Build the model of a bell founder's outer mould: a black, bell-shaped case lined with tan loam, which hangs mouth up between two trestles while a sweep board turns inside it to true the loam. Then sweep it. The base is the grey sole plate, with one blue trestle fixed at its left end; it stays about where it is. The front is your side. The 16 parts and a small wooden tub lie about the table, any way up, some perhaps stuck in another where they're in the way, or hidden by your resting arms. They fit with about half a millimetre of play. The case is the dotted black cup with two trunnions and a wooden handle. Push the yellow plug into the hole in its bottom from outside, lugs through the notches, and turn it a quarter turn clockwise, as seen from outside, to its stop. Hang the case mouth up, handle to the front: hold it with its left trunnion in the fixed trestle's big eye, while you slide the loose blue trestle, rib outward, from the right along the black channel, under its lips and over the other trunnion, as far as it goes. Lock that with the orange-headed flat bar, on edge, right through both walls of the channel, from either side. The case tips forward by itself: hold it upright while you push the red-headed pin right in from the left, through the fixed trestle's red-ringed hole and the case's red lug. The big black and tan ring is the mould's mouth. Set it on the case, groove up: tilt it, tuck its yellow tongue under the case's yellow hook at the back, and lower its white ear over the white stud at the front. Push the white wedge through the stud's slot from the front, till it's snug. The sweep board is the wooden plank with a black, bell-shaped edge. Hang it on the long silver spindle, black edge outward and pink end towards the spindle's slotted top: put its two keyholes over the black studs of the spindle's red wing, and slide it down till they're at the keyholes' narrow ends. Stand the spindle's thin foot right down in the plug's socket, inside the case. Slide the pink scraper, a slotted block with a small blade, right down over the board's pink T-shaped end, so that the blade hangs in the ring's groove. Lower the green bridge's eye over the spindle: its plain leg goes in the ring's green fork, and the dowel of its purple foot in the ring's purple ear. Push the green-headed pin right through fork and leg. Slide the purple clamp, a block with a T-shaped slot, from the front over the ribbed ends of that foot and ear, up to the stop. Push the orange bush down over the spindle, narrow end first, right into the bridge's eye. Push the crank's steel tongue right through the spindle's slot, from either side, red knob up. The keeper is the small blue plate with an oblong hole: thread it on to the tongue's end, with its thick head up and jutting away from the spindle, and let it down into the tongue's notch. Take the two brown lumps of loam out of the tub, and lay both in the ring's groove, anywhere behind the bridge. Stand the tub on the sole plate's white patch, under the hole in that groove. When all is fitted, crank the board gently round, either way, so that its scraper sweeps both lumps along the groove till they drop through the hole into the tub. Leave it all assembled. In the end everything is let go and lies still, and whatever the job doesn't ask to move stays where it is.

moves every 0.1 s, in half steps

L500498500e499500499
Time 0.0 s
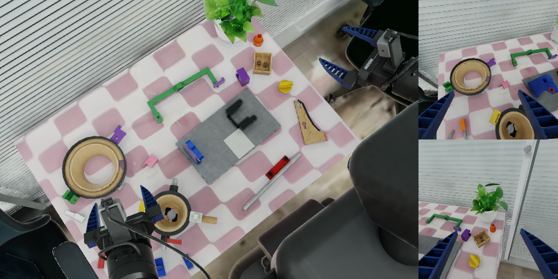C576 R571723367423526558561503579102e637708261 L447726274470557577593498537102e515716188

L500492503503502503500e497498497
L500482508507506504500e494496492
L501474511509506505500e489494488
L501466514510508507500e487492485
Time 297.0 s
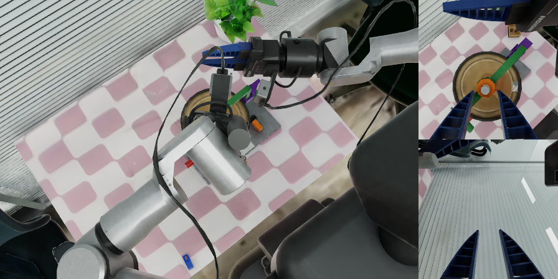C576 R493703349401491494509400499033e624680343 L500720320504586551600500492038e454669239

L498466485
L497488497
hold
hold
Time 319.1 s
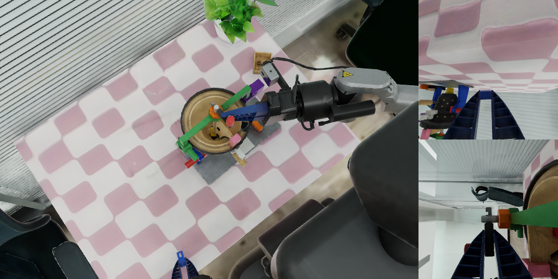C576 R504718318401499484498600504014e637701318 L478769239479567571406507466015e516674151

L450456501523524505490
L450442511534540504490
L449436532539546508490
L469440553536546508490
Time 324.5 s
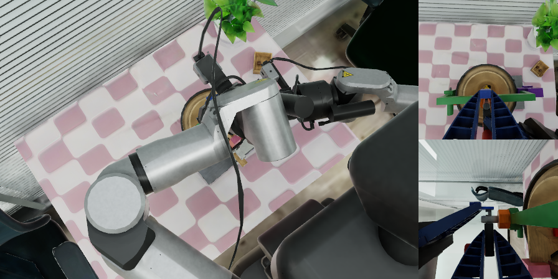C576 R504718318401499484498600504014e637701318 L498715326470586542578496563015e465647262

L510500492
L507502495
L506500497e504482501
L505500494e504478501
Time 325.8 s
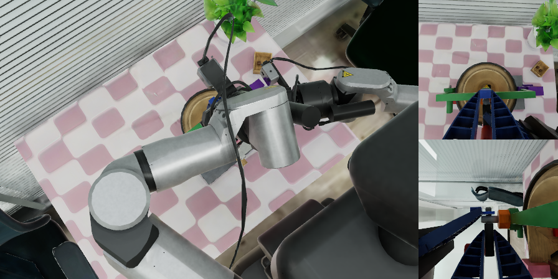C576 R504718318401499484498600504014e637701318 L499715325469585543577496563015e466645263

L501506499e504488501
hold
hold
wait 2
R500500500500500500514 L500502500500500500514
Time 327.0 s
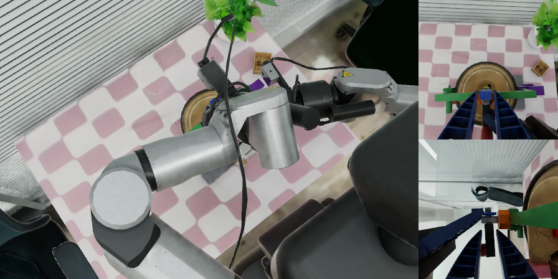C576 R504718318401499484498600504023e638701318 L499716325469585543577496563024e467643263

R520500505 L507482493
R541502508 L511464485
R556500510 L516452479
R536502508 L511466488
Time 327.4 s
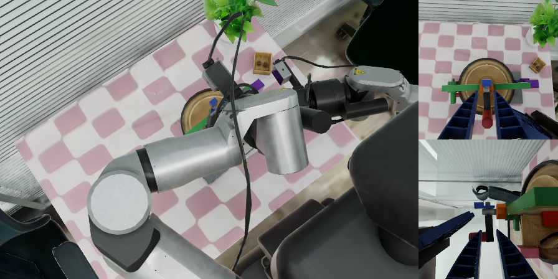C576 R512718320401499484498600504023e643699316 L502709321469585543577496563024e467640263

R512502505 L503488497
L499498499
hold
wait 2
R509494517507498495506 L487498494
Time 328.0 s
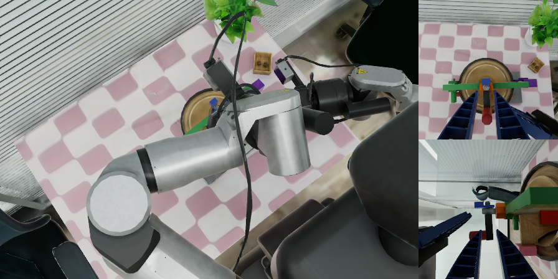C576 R513718320401500483499600504024e644697317 L501708321469585543577496563024e466639262

R516486533515494492506 L477500484
R526470567529488486500 L459502468
R536462589539484481500 L444502458
R544468610547482478500 L451500464
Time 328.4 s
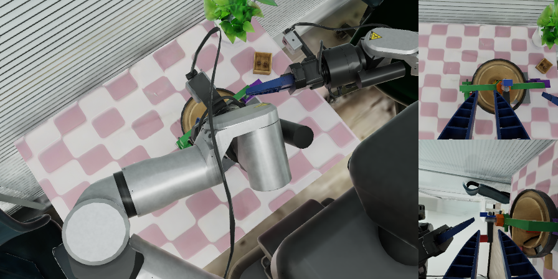C576 R519713334404515476508597525029e646682329 L493708315469585543577497563024e460638253

R545480614550480475500 L466500475
R547492621552480472500 L485502489
R547500621552480472500 L496502496
R538528601550482475500 Le503490500
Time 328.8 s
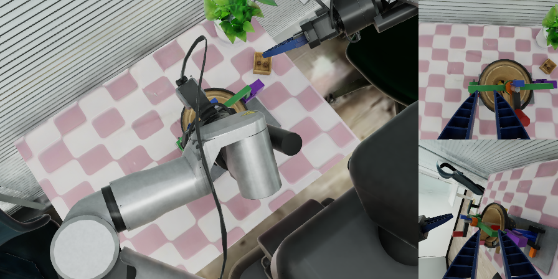C576 R529714356414543472519578559029e642666340 L490708312469585543577496563024e458638249

R528552585548484476500 Le503488500
R521588557543482477500
R513604542540482477500
R513616533540484477500
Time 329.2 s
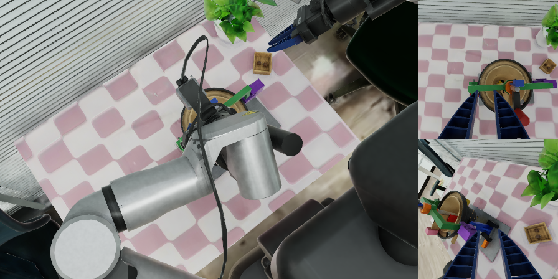C576 R535733369427565479521550584029e634667344 L490708312469585543577496563024e458637249

R510614536541484478500
R513616533539482478500
R510614533539482478500
R512612532539484478500e461520508
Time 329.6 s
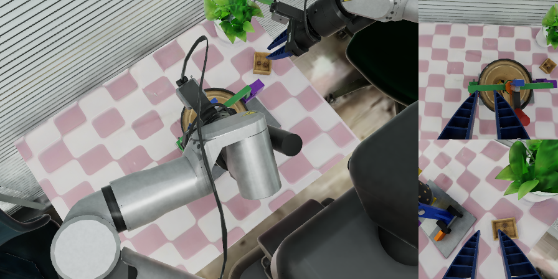C576 R538757377441580493516520597029e628672345 L490708312469585543577496563024e458637249

R511608529539484478500e459520506
R510582522529486483500
R503554511517490491500
R500524508510496495500
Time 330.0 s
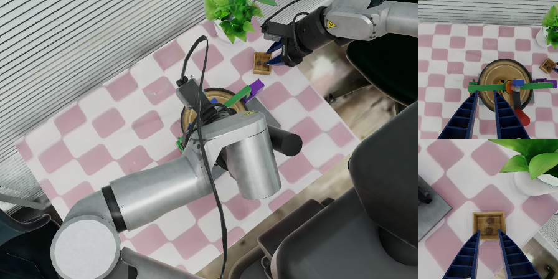C576 R540772381450586504509501600029e622675346 L490708312469585543577496563024e458637249

R499508501
R494498500
R496498499
R496500499
R496500499
R497498500
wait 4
R500498500500500494500
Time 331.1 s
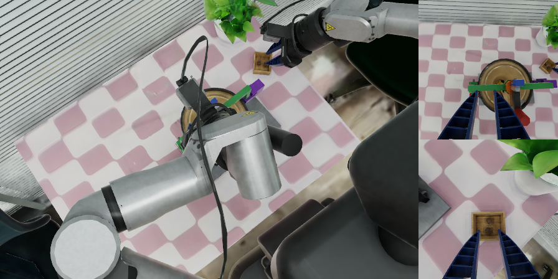C576 R540772381451587505509500600029e621675346 L490708312469585543577496563024e458637249

R503498500498500487500
R506496497496500475500
R508494497497500465500
R501490499500498473500
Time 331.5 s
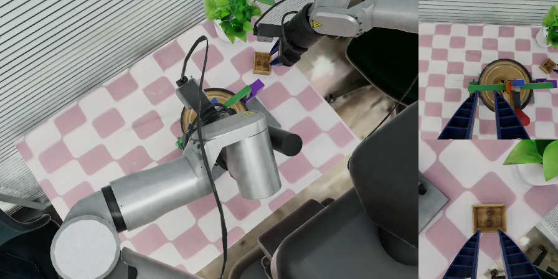C576 R542771380468595503510500600029e614672348 L490708312469585543577496563024e458637249

R499492499500498482500
R503500500499500489500
hold
hold
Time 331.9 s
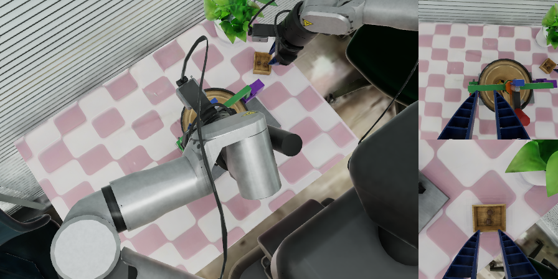C576 R542771380474596503509500600029e610672349 L490708312469585543577496563024e458637249

hold
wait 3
R499520501500500500491
R496540504500500500491
R496544502500502500494
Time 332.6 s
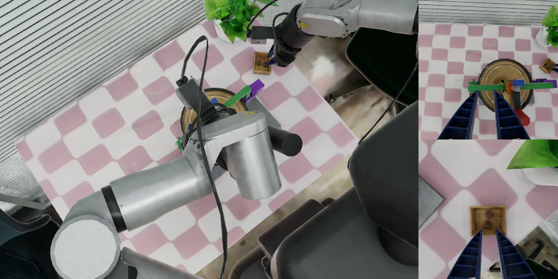C576 R542775381474597503509500600020e607674348 L490708312469585543577496563024e458637249

R494538500
R493528499
R496524499
R497516500
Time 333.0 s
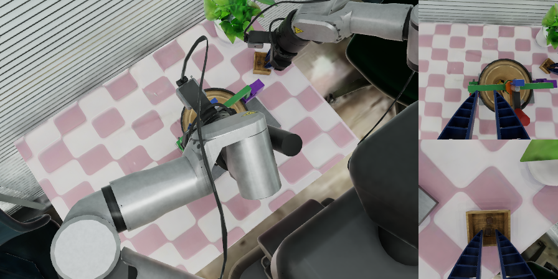C576 R540781381474597503510500600020e604678347 L490708312469585543577496563024e458637249

R497510500
R499506499500500500481
R499502499500500500481
R500500500499500501490
